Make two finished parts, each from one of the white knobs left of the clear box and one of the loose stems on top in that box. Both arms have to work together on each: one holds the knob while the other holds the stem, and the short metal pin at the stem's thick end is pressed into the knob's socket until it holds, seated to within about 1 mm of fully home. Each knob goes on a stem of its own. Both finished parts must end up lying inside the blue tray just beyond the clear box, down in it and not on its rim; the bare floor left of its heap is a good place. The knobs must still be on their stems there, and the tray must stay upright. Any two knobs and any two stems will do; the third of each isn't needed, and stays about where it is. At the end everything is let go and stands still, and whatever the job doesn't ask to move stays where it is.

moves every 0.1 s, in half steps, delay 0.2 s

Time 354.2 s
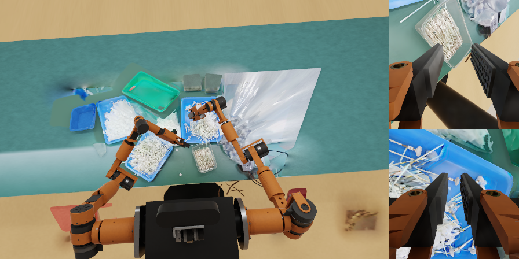C571 R486835386469592522451464579014e558770307 L481815331567571479568430479032e391784286

R500500502527420482500
R500498502527418482500
R502498500517456489500
R502500500504494498500
hold
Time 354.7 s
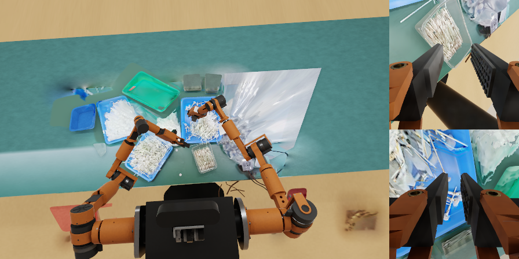C571 R486834386469592522409464521014e562768310 L481815331567571479568430479032e391784286

hold
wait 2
L500506498500500502500e502502498
L498522492498496508500e506506492
L497542484493492514500e513514483
L493560476491490518500e519520475
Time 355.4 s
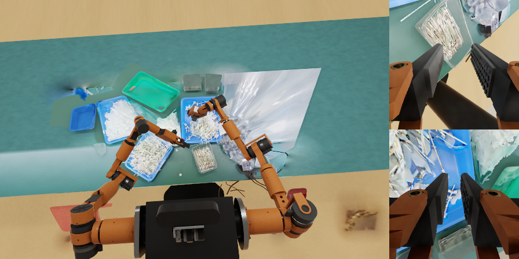C571 R486834386469592523409464520014e562768310 L481816330566572479569431480032e392784285

L492572467491488523500e524524467
L490580459490486529500e530528462
L489584453492482532500e535530452
L487584451492478534500e537532444
L485578451492476534500e539530442
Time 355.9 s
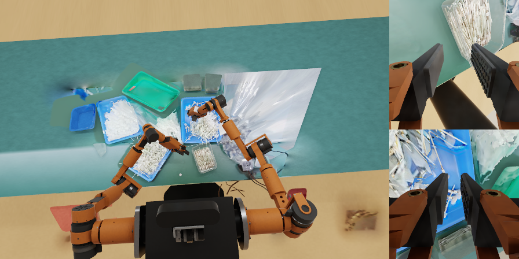C571 R486834387469592523409464520014e562768310 L478837321549585480586450497032e399791275

L483570451496472534500e540528438
L483562449498470532500e540526434
L485550451500470530500e544522434
L484538457502470530500e544516436
L486528457504470526500e542514438
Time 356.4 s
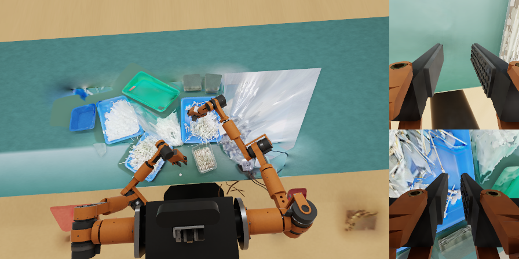C571 R486834387469592523409464520014e562768310 L473855307525596487595479524032e410798260

L486518463507468524500e540510440
L486510467507470522500e537506446
L490502471507474518500e533504450
L491498475505476514500e529502458
L493496480505480510500e520500465
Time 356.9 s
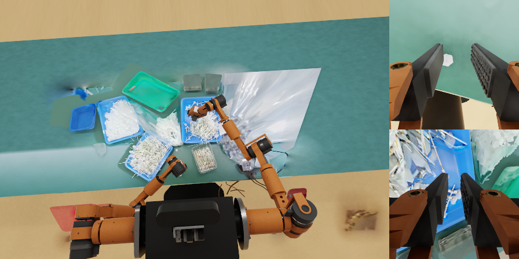C571 R486834387469592523409464520014e562768310 L470859298505600496587497550032e420800245

L495496486506486506500e514500473
L496498492502492504500e509500484
Le504500496
hold
hold
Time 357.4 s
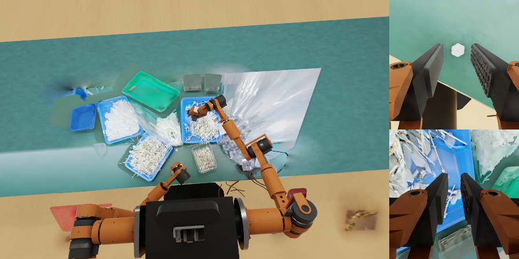C571 R486834387469592523409464520014e562769310 L469858295499600500580501560032e424800238

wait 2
R500500492498498500500e500500500
R502502464496490496500e506508494
R508506428497482490500e517520487
R514510395495476486500e523530479
R524512369493470482500e527536476
R537516348491466477500e530538472
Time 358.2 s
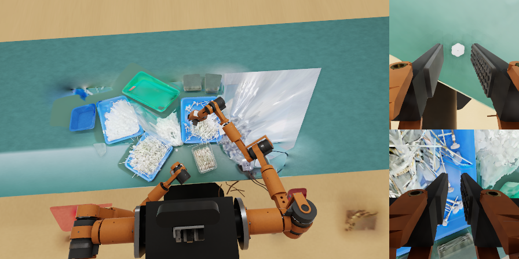C571 R488835372473595517405471510014e566772307 L469858295499600500580501560032e424800238

R549516339491464475500e532538468
R560516337492464473500e534536466
R565514348493466476500e532532468
R564508369493470480500e528528470
R552506403495476484500e519520477
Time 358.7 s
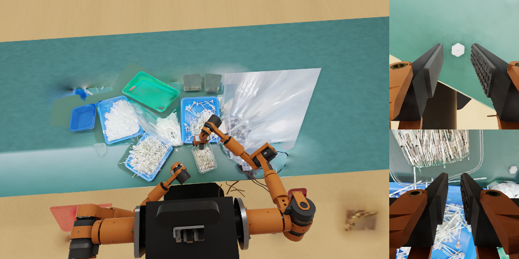C571 R501839330492600504402493479014e573781300 L469858295499600500580501560032e424800238

R533504444499486490500e513512487
R513500479e506504494
R502500496
hold
hold
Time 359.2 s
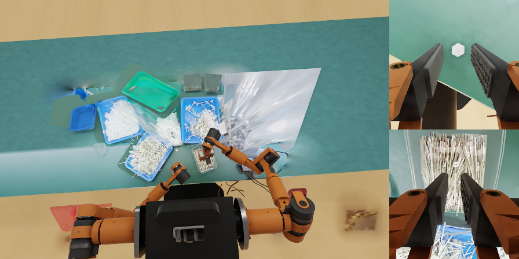C571 R509840316501600501405501468014e577786295 L469858295499600500580501560032e424800238

hold
R500518498e503506490
R500554494500502500500e507520474
R500562492e508520470
R502532494e505510484
R502506498
hold
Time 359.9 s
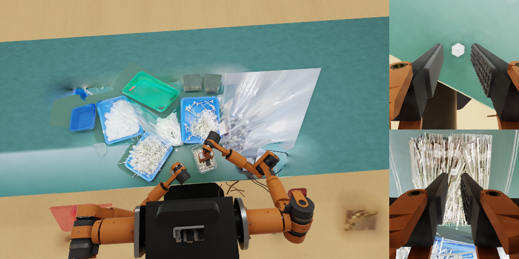C571 R509850314501600500405501469014e578788291 L469858295499600500580501560032e424800238

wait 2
R500502502 L502502500
R498502504
R500502504 L502502500
R500502504 L502504500e479504515
R500504504 L502504500e475504519
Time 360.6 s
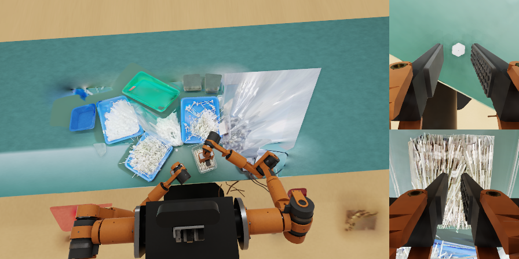C571 R509850315501600500405501469014e578788291 L469858295499600499580501560032e424800239

L500502502
L500504502
R500502500 L500506500
R500504500 L500506500
R500504502 L500504500e485502509
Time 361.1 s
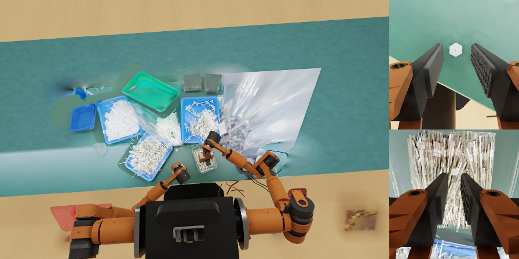C571 R509850315500600500405500469014e578788291 L469859295499600500580500560032e421801241

R500504502 L500504500e485502511
R500504500 L500504502
R500504500 L500506500
L502506500
R500504500e495506490 L502504500
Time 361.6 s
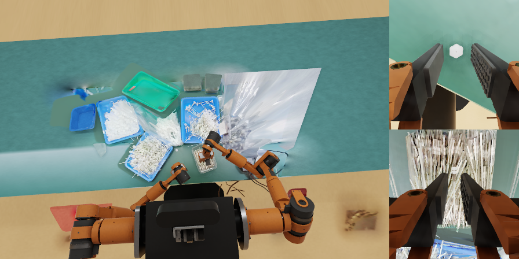C571 R509851316500600500405500469014e578788291 L469860295499600500580500560032e420801242

R500504500e495506490 L500504500
R498504498 L500506500
L500504500
R500504500 L500504500
R500504500 L500506500
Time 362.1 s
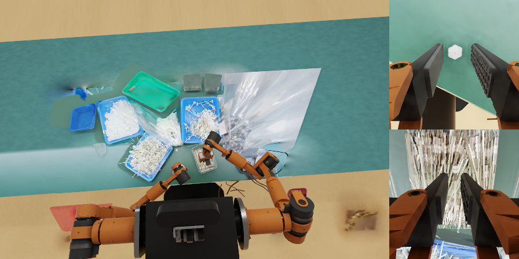C571 R509852316501600501405501469014e578789290 L470861295499600500580500560032e419801242

R500504500 L502506500
L502504500e490502505
R500504500 L500504500e490502505
R500504500 L500506500
R500504500 L500506500
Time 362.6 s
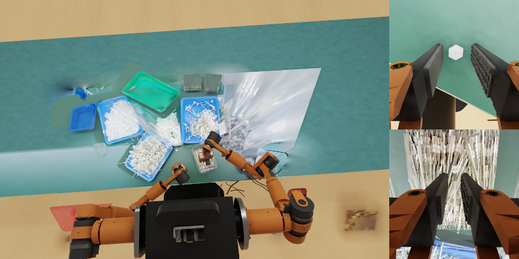C571 R509852316500600501405501469014e578789290 L469862295499600500580501560032e418801243

R500500500 L500500500
L500500500
L500500500
L500498498
hold
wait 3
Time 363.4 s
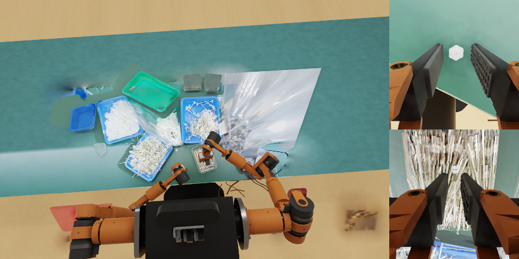C571 R509853316500600501405500469014e578789289 L469862295500600500580500560032e418801243

R500502500500500500495 L500498500500500500494
R500502500500500500495 L500498500500500500494
R500500500500500500492 L500500500500500500488
R500500500500500500494 L500500500500500500488
R500500500500500500495 L500498500500500500488
L500498500500500500490
L500500500500500500492
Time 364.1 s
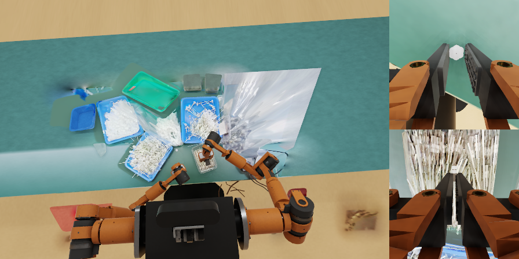C571 R509853316500600501405500469002e578789289 L469862295500600500580500560014e418801243

L500500500500500500493
R500500500500500500504 L500500500500500500495
R500474500 L500456500500500500504
R500446500 L500410502
R495450514492514504500 L509422521504502494500
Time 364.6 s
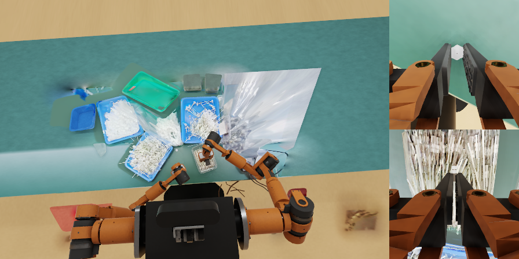C571 R509851316501600500405501469002e577789290 L468859294499600499580502560013e418801244

R494462530484526507500 L520448541509502486500
R492464534483528509500 L519456547509502484500
R494466532484530507500 L519456545509504484500
R494466532482530507500 L519456545511504485500e486494535
R492466534482530507500 L519456547511504485500e482494537
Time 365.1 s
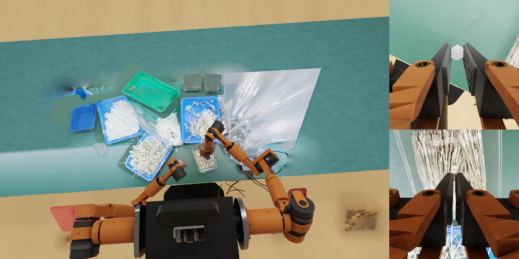C571 R508840322494599489401493490002e575785295 L473842304510599506581489558013e421799250

R492466534482530507500 L517456547509504486500
R492466532483530509500 L517456547509504486500
R492466532483530509500 L519456545511504485500
R494464534482528507500 L519456545509502484500e478492537
R494464534482528507500 L517456545509502484500e473490543
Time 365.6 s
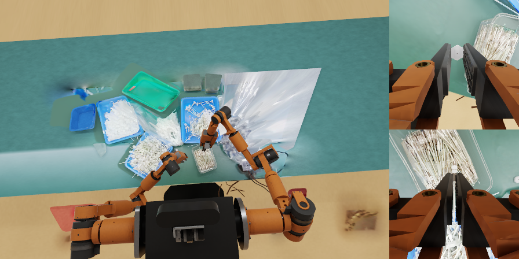C571 R506831331482595475403487521002e572779301 L478830316524596515580472553013e418797258

R492466534484530507500 L517454547511504485500
R492466534484530507500 L519456547511504485500
R492464534481530509500 L519456545509504484500
R492464534483530509500 L517454545509504484500e469486542
R494466534484530507500 L519454545511504485500e461484546
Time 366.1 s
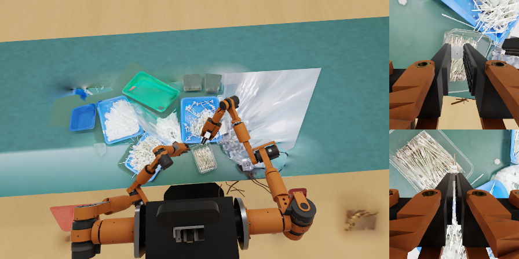C571 R504822340467588467414487550002e571774306 L483818329539590522576456547013e414795266

R494464534482528507500 L517454547511504487500
R494464534481528509500 L517456545509504486500
R492466534483530509500e494488508 L517456547509504484500e470484534
R492466534484530507500e494488508 L519454545509502484500e464482536
R492464534482530507500 L517452547511502485500
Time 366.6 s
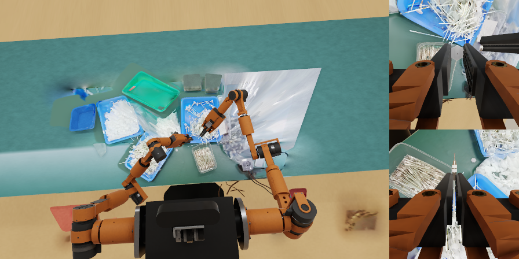C571 R503814348453580464431491572002e571769310 L488807340551582527571442541013e409791274

R494464534483530509500 L517456545511504485500
R496472528488522507500 L514466535507504488500
R497482520490516503500 L511474525504502492500e475484525
R497490510496508502500 L507488514e469488520
L502500506
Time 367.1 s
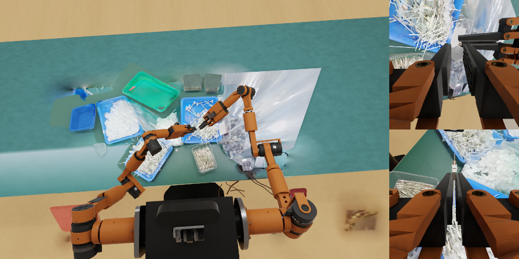C571 R501805356439572467453501588002e572767312 L493795352562571532563430533013e404788281

L502504502
L502504500
L504504500e483494509
L504504502e479492511
hold
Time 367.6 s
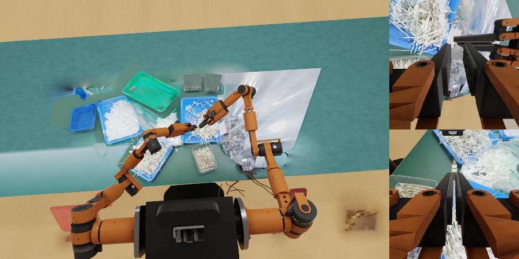C571 R501805357438572467454500589002e571766313 L494796352563571532563430533013e400786283

Re490500497
Re488500497
hold
hold
hold
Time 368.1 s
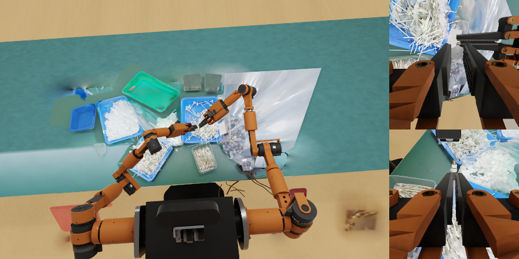C571 R501804358438571468454499589002e571766313 L494796353562571533563430533013e399786284

hold
L500500502
L502500504
L502500504
L502502504
L502502504e487492509
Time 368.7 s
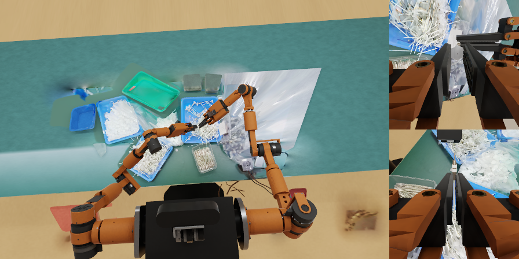C571 R501804358438571468454500589002e570766312 L494796353562571532563430533013e398785285

L502502504e485492511
L502500504
L502500504
hold
hold
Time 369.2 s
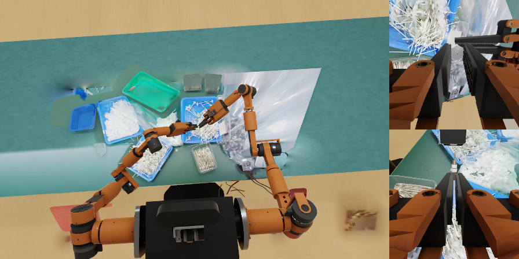C571 R501804358438571468454500589002e570766312 L494797354562571533563430533013e397784286

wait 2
L502502502
L504502502
L504502500
hold
L502502502
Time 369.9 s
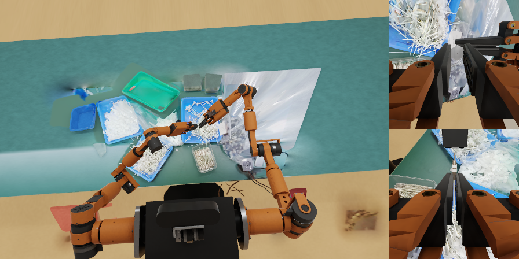C571 R501804358438571468454500589002e570766312 L494797355562571532563430533013e397784286

L504504502
L504504502
Le490496505
L502504502e490496505
L502504502
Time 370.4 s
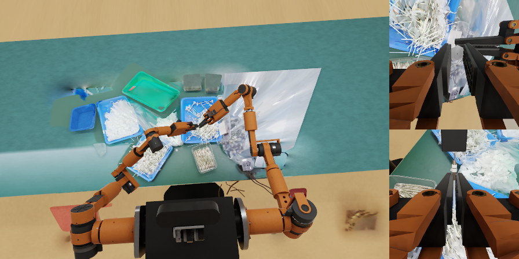C571 R501804358438571468454500589002e570766312 L496798355562571532563430533013e397784286

L502502502
hold
L502502502
L504504502
L504504500
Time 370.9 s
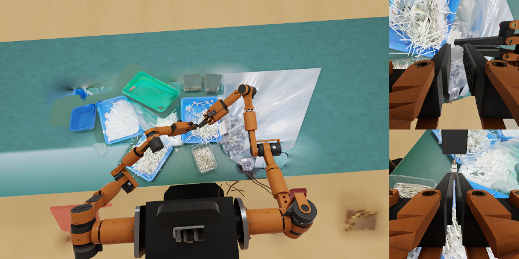C571 R501804358438572468454500589002e570766312 L496798355562571533563430533013e397784287

hold
L502504502
L504504502
L504504502
hold
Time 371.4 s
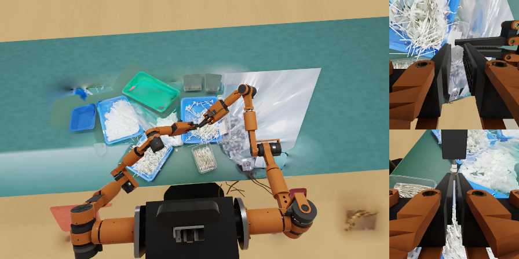C571 R501804358438571468454500589002e570766312 L496799356562571532563430533013e397784287

hold
L502502502
L504504502
L502502502
L500500500
hold
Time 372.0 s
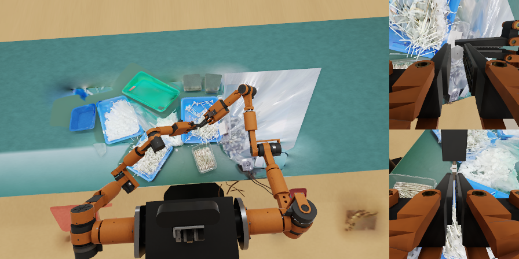C571 R502805358438572468454500589002e570766312 L497800356562571532563430533013e397784287

hold
hold
L500500502500500500514
L500500502500500500514
L500502500500500500511
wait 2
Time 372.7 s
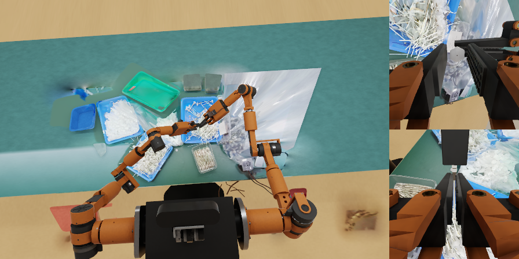C571 R501804358438572468454500589002e570766312 L497800356562571532563430533025e397784287

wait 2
L480476491
L461452480
L475468489
L494496498
hold
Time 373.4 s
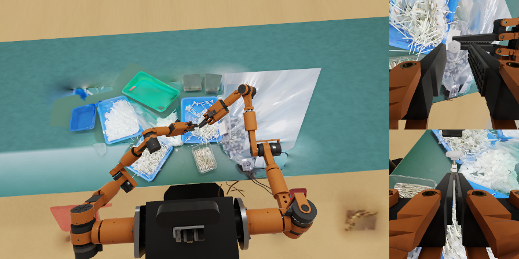C571 R501804358438572468454500589002e570766312 L493793353563571533563429532025e395783287

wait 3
R498506502502498500500e498500500
R489520509512494499500e496502500
R479538521524488495500e492504498
R472556528534482494500e488504497
R468568534543474492500e486506495
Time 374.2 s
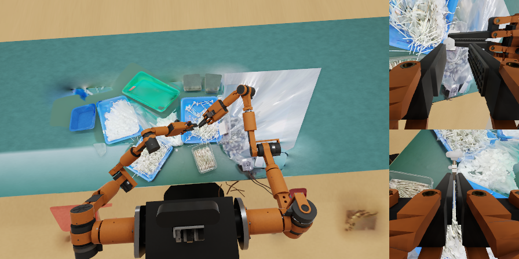C571 R499808360440575472449492586002e569766312 L493793353563571533563429532025e395783288

R466574542549468489500e482504495
R465574548555464487500e482506495
R467574548557458485500e484506493
R469570550555454483500e482504493
R471560548553454483500e482504495
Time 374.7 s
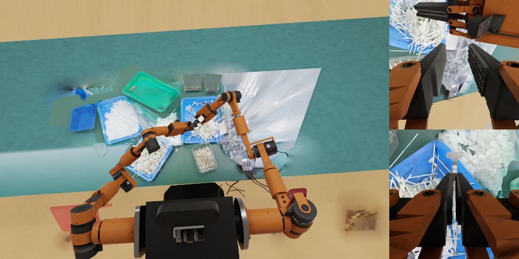C571 R491826370453588492426466558002e566768310 L493793353563571533563429532025e395783288

R471548546551456485500e488506493
R476540539545458485500e490506493
R478530531537464486500e490502495
R483520523527474490500e492502498
R489512513514486493500e494500500
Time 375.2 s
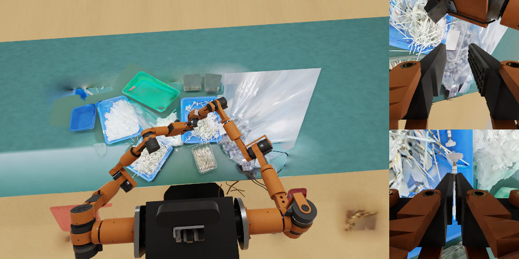C571 R483841383465592519407464499002e562770309 L493793353563571533563429532025e395783288

R496504504504496498500e498500500
hold
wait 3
R500522498e502500500
R502562498e504500502
R506568502e504500502
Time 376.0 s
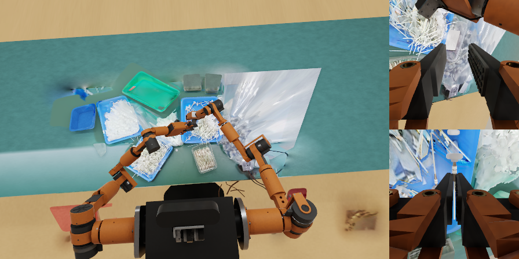C571 R481843384466591523406467491002e561770309 L493793353563571533563429532025e395783288

R506534502e502498502
R504508500
hold
hold
hold
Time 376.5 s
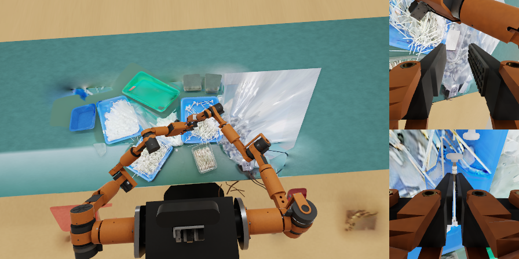C571 R482853384466591522406467491002e562770309 L493793353563571533563429533025e395783288

hold
R500500500500500500514
R498500500500500500509
R500498500500500500506
R500500500
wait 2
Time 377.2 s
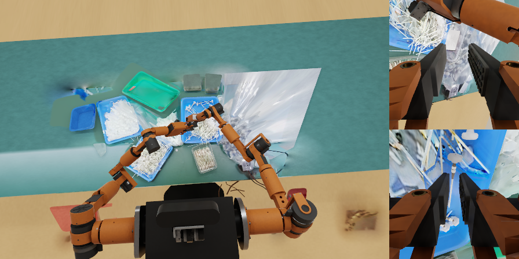C571 R482853384466591522406467491011e563770309 L493793353563571533563429533025e395783288

R502470498
R506440496
R512414495502498500521
R519402491500500500521
R512440497500500500514
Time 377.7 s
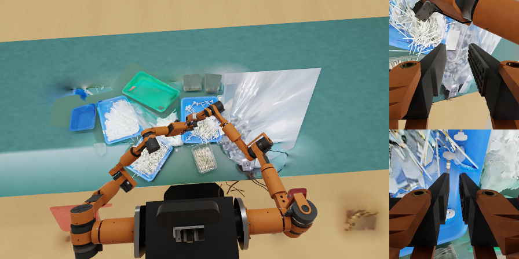C571 R483842383466591522406467490017e566769310 L493793353563571533563429533025e395783288

R506488502
hold
hold
hold
hold
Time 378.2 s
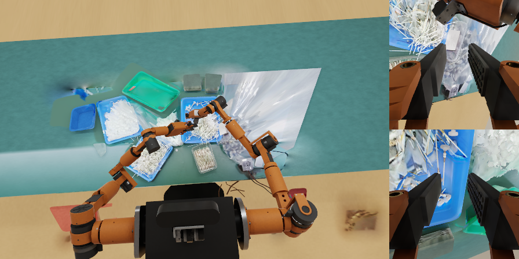C571 R484833383466591523406467490030e570767313 L493793353563571533563429533025e395783288

hold
hold
hold
hold
hold
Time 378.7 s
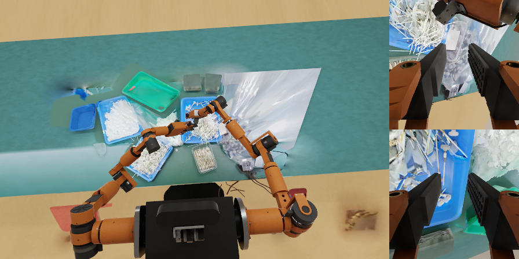C571 R484833383466591523406467490030e570767313 L493793353563571533563429533025e395783288

hold
hold
hold
hold
hold
